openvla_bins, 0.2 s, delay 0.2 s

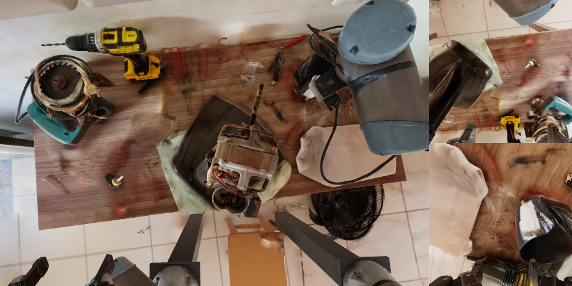R 338 -149 544, 46 -4 89, -45 -87 19, 61. L -196 167 314, -2 -39 92, -100 1 -2, 87. Camera 745, 0 -10 -99

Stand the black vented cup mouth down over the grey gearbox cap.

128 128 128 128 128 129 169 128 128 128 128 128 128 254
